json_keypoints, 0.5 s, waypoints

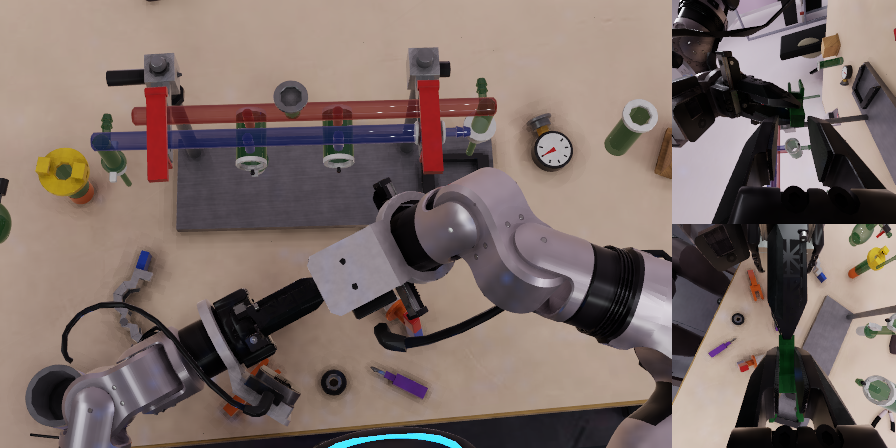R 262 3 170, -1 51 -86, 89 40 22, 14. L 252 27 165, 41 -91 7, 23 2 -97, 28. Camera 82 29 927, 28 -2 -96, -6 -100 0
{"right": {"points": [263.3, -57.8, 273.8, 247.2, -3.8, 166.5, 277.0, 9.6, 174.1]}, "left": {"points": [202.9, 135.9, 156.5, 257.4, 27.3, 142.0, 246.4, 26.1, 188.6]}}

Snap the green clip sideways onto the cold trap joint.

{"right": {"points": [263.0, -58.0, 273.7, 253.1, -1.3, 168.0, 270.8, 6.7, 172.5]}, "left": {"points": [209.0, 122.5, 156.5, 263.6, 14.2, 140.9, 252.8, 12.5, 186.9]}}
